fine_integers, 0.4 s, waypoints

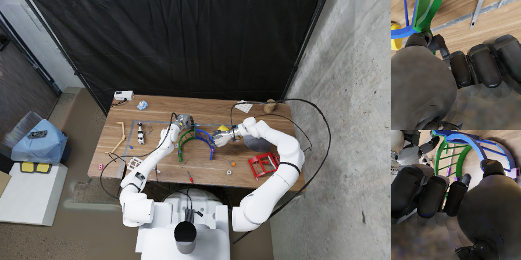R 535 -107 170, 66 42 -62, 48 -87 -7, 27, tips -72 -144 230, -69 -179 230, -31 -138 134, -12 -143 127, 7 -146 125. L 642 37 152, 6 -35 -93, 98 18 -1, 19, tips -50 156 218, -50 185 219, -18 147 127, 0 153 117, 17 159 112. Camera -125 -11 1378, 51 2 -86, 5 -100 1
53456,-10656,16973,-25319,-6074,-11891,2726,-7188,-14446,22959,-6891,-17934,22991,-3055,-13762,13436,-1221,-14265,12703,658,-14614,12534,64221,3693,15207,18244,21848,-3412,1861,-4983,15614,21813,-5045,18513,21943,-1784,14702,12661,-39,15290,11720,1721,15893,11206

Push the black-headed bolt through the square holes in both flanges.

53578,-10769,17009,-25293,-6099,-12005,4913,-7615,-13628,23090,-7267,-19048,23158,-3055,-13763,13436,-1221,-14266,12702,656,-14623,12526,64223,3702,15200,18236,21842,-3397,0,-4987,15602,21818,-5041,18503,21940,-1784,14702,12661,-37,15287,11726,1721,15893,11206
